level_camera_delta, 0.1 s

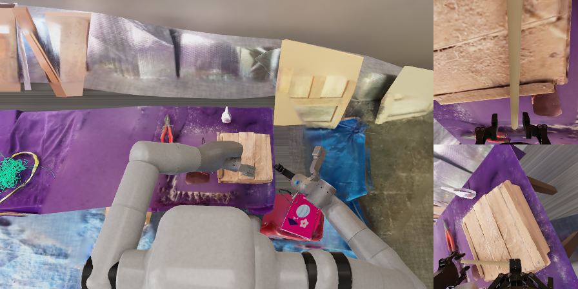R 226 1187 302, -38 74 55, 68 63 -38, 0. L -37 1253 347, -25 94 25, -26 18 -95, 38. Camera 1337, -1 95 32, 100 1 0

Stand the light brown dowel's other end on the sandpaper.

R500500500500500500500 L497517496498498499496
